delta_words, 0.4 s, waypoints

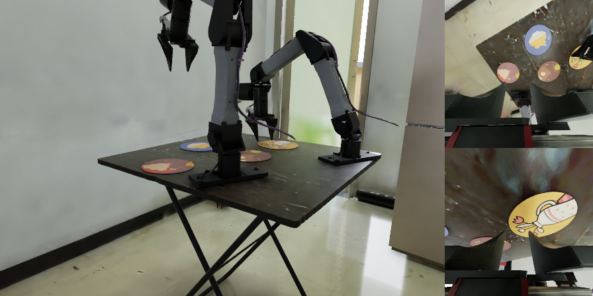R 168 254 1251, 5 100 -2, 98 -4 21, 56. L -141 -13 1063, -19 90 39, 89 -1 45, 56. Camera 289, 0 23 97, 100 -1 0

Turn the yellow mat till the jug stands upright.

R left 1 up 76 away 4 ccw 1 tipleft 2 open 1 L right 0 open 1
